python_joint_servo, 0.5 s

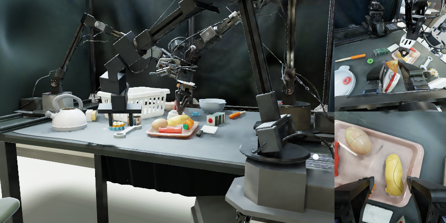R joints -3 1 33 11 41 -33, -16 -108 63, -12 24 -96, 91 41 -1, 53. L joints 34 28 -2 -72 61 93, 140 -67 161, -53 -73 -43, -84 51 18, 30. Camera -1022 -497 248, 90 39 -17, 40 -92 -1
right.servo_j([-0.049, 0.025, 0.581, 0.190, 0.713, -0.582])
right.gripper.move(0.053)
left.servo_j([0.593, 0.480, -0.041, -1.252, 1.073, 1.629])
left.gripper.move(0.030)

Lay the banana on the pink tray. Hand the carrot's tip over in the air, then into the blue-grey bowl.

right.servo_j([-0.133, -0.177, 0.624, 0.149, 0.740, -0.761])
right.gripper.move(0.059)
left.servo_j([0.601, 0.525, -0.113, -1.265, 1.097, 1.610])
left.gripper.move(0.000)
